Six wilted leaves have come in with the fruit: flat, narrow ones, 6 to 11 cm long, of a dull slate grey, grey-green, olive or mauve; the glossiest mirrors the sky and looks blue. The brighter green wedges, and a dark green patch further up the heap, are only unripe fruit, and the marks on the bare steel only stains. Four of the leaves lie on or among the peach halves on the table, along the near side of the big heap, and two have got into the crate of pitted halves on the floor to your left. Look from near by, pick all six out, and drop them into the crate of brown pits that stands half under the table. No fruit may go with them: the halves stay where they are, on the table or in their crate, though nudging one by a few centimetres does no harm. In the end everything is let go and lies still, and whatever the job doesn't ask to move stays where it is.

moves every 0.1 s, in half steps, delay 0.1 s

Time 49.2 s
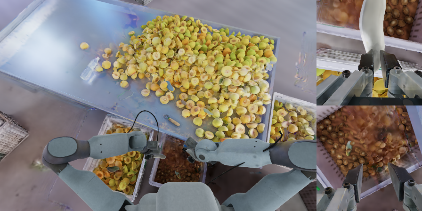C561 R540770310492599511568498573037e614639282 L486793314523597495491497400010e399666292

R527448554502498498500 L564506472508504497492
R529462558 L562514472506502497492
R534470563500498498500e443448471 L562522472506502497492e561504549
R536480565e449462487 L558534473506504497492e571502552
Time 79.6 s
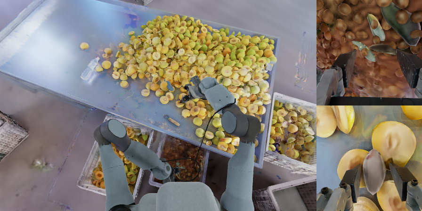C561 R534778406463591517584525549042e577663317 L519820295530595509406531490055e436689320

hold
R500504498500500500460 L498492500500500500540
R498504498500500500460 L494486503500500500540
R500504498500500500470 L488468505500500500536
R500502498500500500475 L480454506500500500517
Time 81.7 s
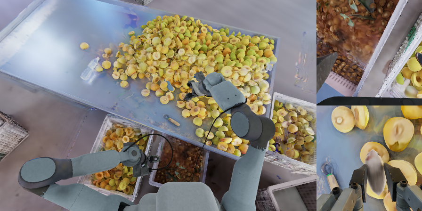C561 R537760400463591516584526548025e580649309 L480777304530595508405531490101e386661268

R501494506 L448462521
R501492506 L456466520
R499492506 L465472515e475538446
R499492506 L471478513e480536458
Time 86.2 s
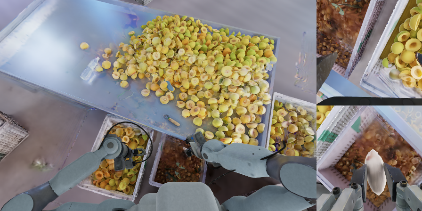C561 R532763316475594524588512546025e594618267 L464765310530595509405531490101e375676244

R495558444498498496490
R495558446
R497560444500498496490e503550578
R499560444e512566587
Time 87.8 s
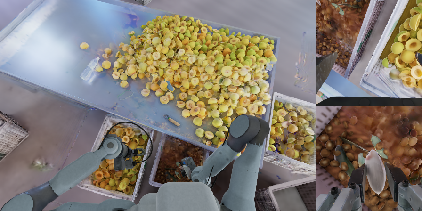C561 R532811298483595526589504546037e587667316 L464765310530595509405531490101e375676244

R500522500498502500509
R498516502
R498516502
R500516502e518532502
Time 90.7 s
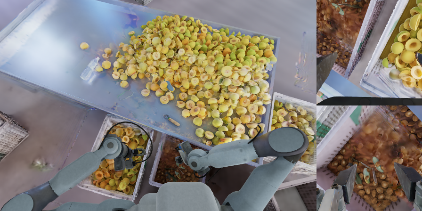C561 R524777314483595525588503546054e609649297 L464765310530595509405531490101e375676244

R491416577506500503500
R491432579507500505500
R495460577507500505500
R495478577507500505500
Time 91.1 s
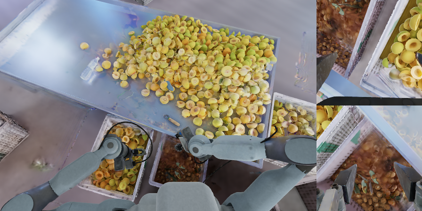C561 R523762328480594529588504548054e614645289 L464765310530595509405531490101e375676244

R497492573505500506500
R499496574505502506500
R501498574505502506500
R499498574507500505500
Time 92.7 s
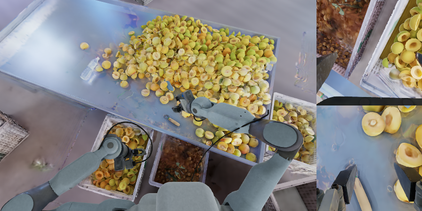C561 R520758389465583543585508552054e603652301 L464765310530595509405531490101e375676244

R499498576505500506500e460502524
R497496577507500505500e456500522
R503496578508500503500
R501498578506500503500
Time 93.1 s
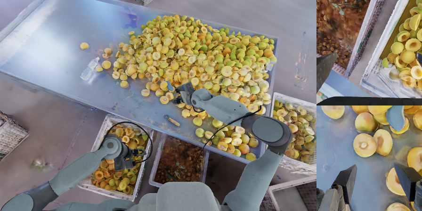C561 R519757404462580546584510553054e597654306 L464765310530595509405531490101e375676244

R501504576504500504500
R500504568504500504500
R500502546e471510517
R497504536504500502500e473508513
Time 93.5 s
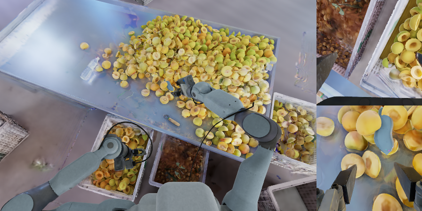C561 R519758417460578548584511553054e592659311 L464765310530595509405531490101e375676244

R499506536
R503510532
R500508526
R498504518502500502500
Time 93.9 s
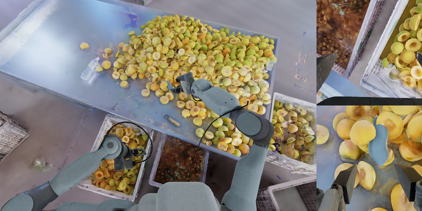C561 R519759422459577549584510554054e589662313 L464765310530595509405531490101e375676244

R499504514
R499506512
R497504512
R497504510
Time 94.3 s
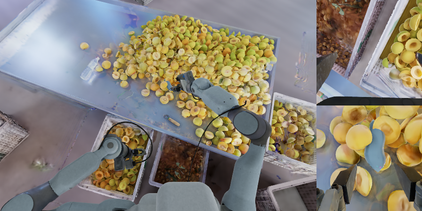C561 R519759426459576550584510554054e587664314 L464765310530595509405531490101e375676244

R497504510
R497504510
R497504506
R498502504
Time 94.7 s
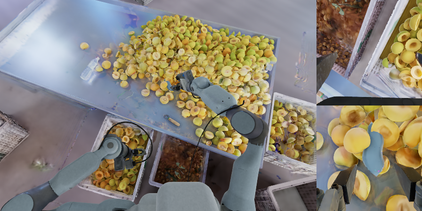C561 R518760428459576550584510554054e586665315 L464765310530595509405531489101e375676244

hold
hold
R498502498
R498504496
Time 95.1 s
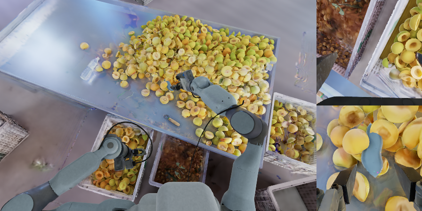C561 R518760428459576550584510554054e586666316 L464765310530595509405531489101e375676244

R498502498
hold
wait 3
R496512504500490504500
R491524509499482506500
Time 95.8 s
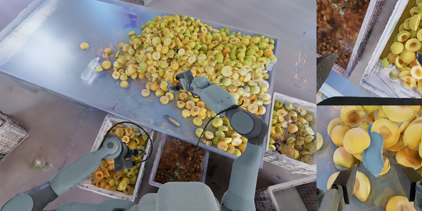C561 R518760428457576549583511555054e585667316 L464765310530595509405531489101e375676244

R493544517495476507500
R488548523495470507500
R493542529496480504500
R495532531500492502500
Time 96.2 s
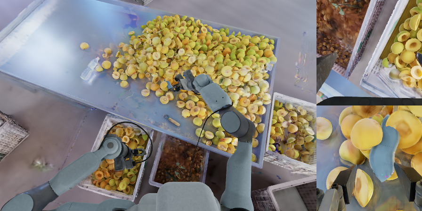C561 R514769429445576536569517570054e579679321 L464765310530595509405531489101e375676244

R490522525
R488522519
R491516511
R495510509
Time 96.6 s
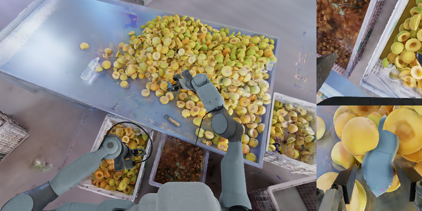C561 R511775433444575535567518572054e572689323 L464765310530595509405531489101e375676244

R501504506500500500460
R500502502500500500460
R502500502500500500460
R500498500500500500472
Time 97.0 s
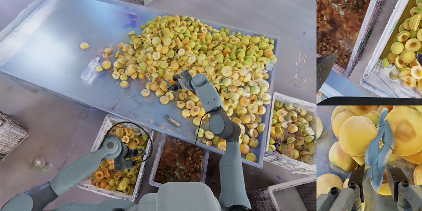C561 R511776434444575534567518572013e570691323 L464765310530595509405531489101e375676244

R500498502500500500487
R500500500500500500491
R500498502500500500491
R500500500500500500491
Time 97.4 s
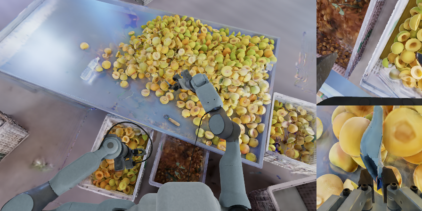C561 R511775434444575534567518572009e570691323 L464765310530595509405531489101e375676244

hold
hold
hold
hold
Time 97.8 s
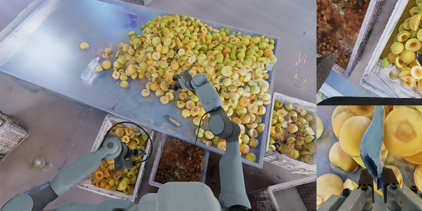C561 R511776434444575534567518572009e571691323 L464765310530595509405531489101e375676244

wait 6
R508490495
R517482492
R529470485
R532466479
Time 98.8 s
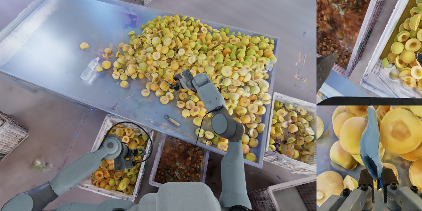C561 R514772432444575535568517572009e575685322 L464765310530595509405531489101e375676244

R527448463
R518432452e566420472
R503436449e556430471
R494446456
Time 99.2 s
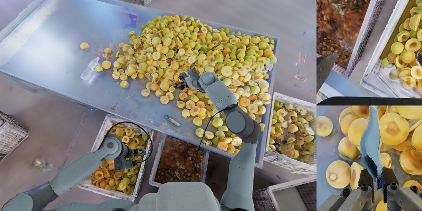C561 R520762427444575536568516571009e584674318 L464765310530595509405531489101e375676244

R491476471
R495494488
R497504494
hold
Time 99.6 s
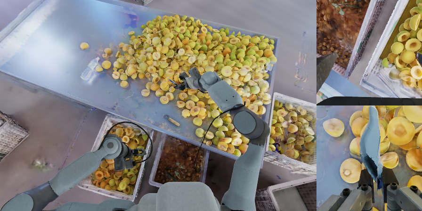C561 R519756423444575535567517572009e589668316 L464765310530595509405531489101e375676244

hold
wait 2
R499500492
R501500486
R503496466498500498491
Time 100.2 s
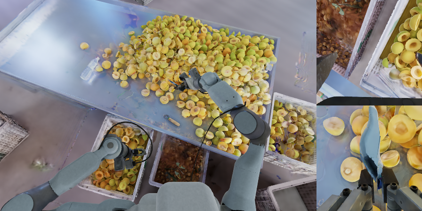C561 R520757421444575534568518572009e590666314 L464765310530595509405531489101e375676244

R504494451498500496491
R502494436497500494491
R503498425497500494491
R503498419495498494491e515440465
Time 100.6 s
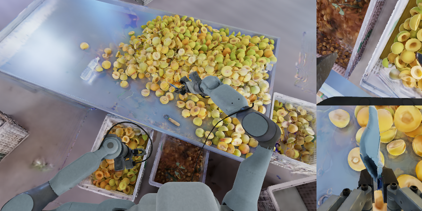C561 R521756410447577535569516570009e595659309 L464765310530595509405531489101e375676244

R505498419495498494491e507440463
R509500423497498490491
R507500421497498492491
R505500421495500494491
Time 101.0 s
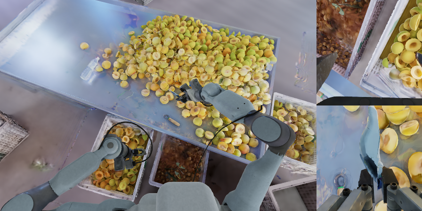C561 R522755395451581533570514570009e599649302 L464765310530595509405531489101e375676244

R507498421495500494491
R507498421497500492491e500450460
R507498421497500492491e494448460
R509500421497498492491
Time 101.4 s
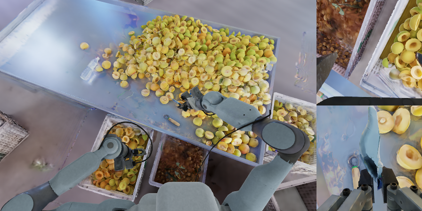C561 R524754382454583532571513569009e602642295 L464765310530595509405531489101e375676244

R507498423495498494491
R507498423495500494491
R507496425497500492491e494460458
R509498423497500492491e490458457
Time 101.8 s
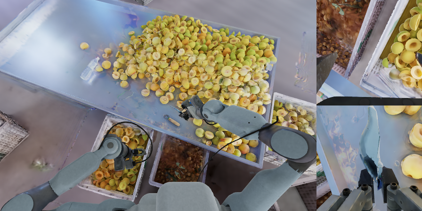C561 R525753367457585530571512569009e603635288 L464765310530595509405531489101e375676244

R509498425497500492491
R509500423497500494491
R509498423497500494491
R509498423495500492491e488466453
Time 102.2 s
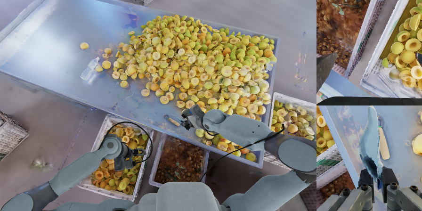C561 R527753352462588529572509569009e603628279 L464765310530595509405531489101e375676244

R509496423495500492491e482464453
R509498425497500492491
R509498425497500494491
R509498425497498494491
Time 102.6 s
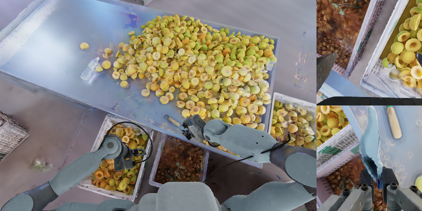C561 R528752338466590527573508568009e601622270 L464765310530595509405531489101e375676244

R509498425497500492491e485472447
R509504427497500492491e476472452
R510508431497498492491
R510524437497500492491
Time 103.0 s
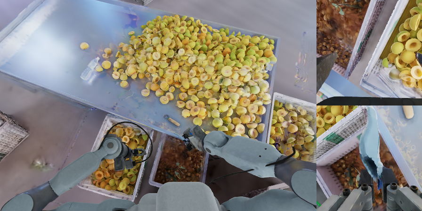C561 R529752323470592525573506568009e599618261 L464765310530595509405531489101e375676244

R509536443497500492491
R507548443497500494491
R507554447497500494491
R507560443495500492491
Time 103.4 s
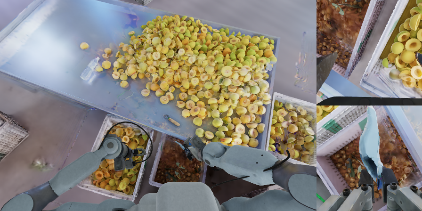C561 R531759313474593524574503567009e596617261 L464765310530595509405531489101e375676244

R505558445493500493491
R505558445493498493491
R505558449495500492491e493532573
R506562457495500492491e500548586
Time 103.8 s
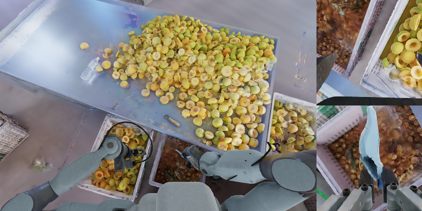C561 R533770303479595522575501567009e590619272 L464765310530595509405531489101e375676244

R501564462496500496491
R500568480495500494491
R501570490495498494491e486572594
R498570504497500494491e500586590
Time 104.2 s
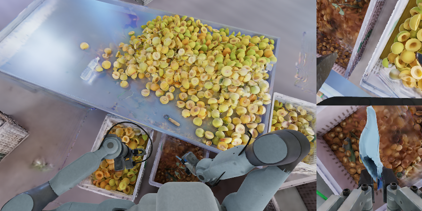C561 R533785298484597520574498567009e586631292 L464765310530595509405531489101e375676244

R497572506495502494491
R495574509495500494491
R499574512497500494491e498590564
R501574512497500494491e513598557
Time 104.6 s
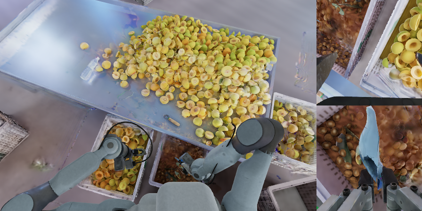C561 R533798299488598518575497567009e583645305 L464765310530595509405531489101e375676244

R497568508495502494491
R497544508
R497536508500500498540e520556520
R499536506500500498540e532564517
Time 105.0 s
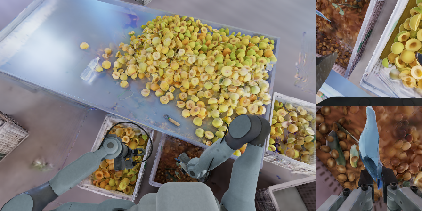C561 R533810301492598517574495567015e584660314 L464765310530595509405531489101e375676244

R498536502498502498538
R496522504500500500519
R498518504500500500507e519534506
R500518502e524540504
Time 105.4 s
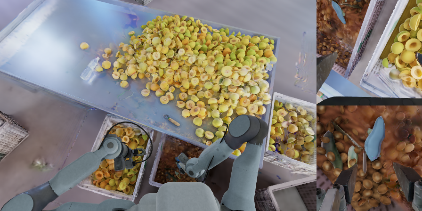C561 R533815301492598516575495566053e587668316 L464765310530595509405531489101e375676244

R498518500
R498514502
R500512502
R500512502e518528500
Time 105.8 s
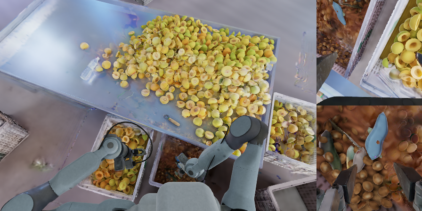C561 R533818301492598515575496566053e590673317 L464765310530595509405531489101e375676244

R500512502e520530500
R498510500
R498506502
R500504502
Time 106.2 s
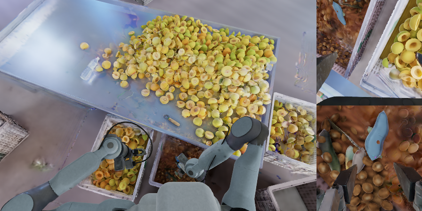C561 R533820301492599515575496566053e592677317 L464765310530595509405531489101e375676244

Re510514499
Re510512499
hold
hold
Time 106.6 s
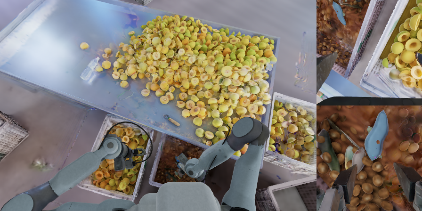C561 R533820301493599515575495566053e593678317 L464765310530595509405531489101e375676244

hold
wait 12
R504488500500500498540
R506476497500500498540
R512446497500500500536
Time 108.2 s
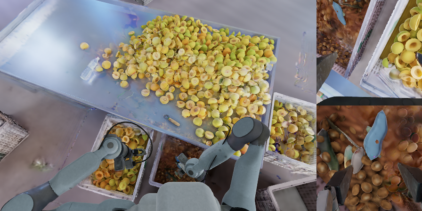C561 R533819302493599515575495566074e594676316 L464765310530595509405531489101e375676244

R519422492500500500518
R521400492502500502507
R523388490
R523392490
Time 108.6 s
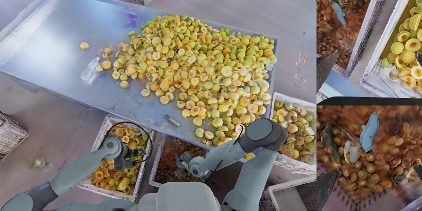C561 R539800300494599516575495565100e604661306 L464765310530595509405531489101e375676244

R521398492
R515424493
R510446499e519450444
R504474498e503470472
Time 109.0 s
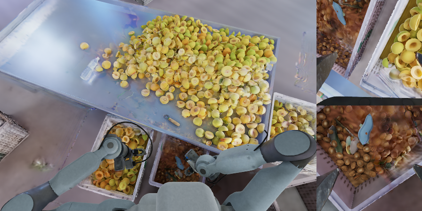C561 R542784299493598516575495566100e613648292 L464765310530595509405531489101e375676244

R504492500
R502500496
R502500496
hold
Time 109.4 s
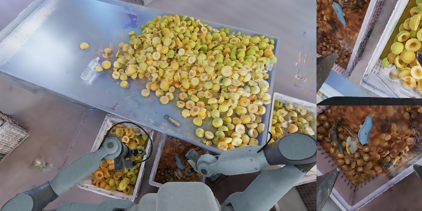C561 R542783299493598516575495566100e613645290 L464765310530595509405531489101e375676244

hold
hold
hold
hold
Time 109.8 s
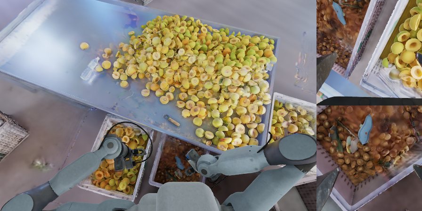C561 R542783299493598516575495566100e613645290 L464765310530595509405531489101e375676244

hold
hold
hold
hold
